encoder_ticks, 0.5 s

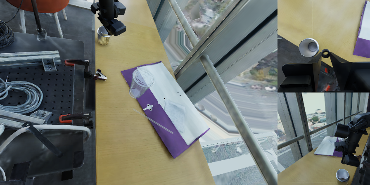R joints 32 134 116 -55 0 0, 445 281 112, 25 16 -96, 54 -84 0, 20. Camera 347 -320 518, 37 50 -79, 93 -16 33
2416,3577,3369,1428,2050,2044,20

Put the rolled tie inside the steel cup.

2483,3593,3397,1432,2051,2057,0
